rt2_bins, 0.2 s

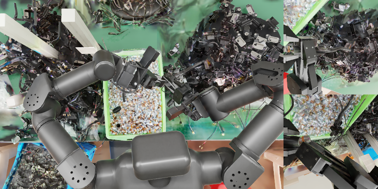R 326 -88 214, 73 57 -37, 53 -14 84, 29. L 318 -58 242, -9 -66 -75, -69 -50 52, 27. Camera 190 36 1321, 7 -1 -100, -8 -100 0

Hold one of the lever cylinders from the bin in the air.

0 128 128 128 128 128 128 255 127 131 126 94 146 166 190
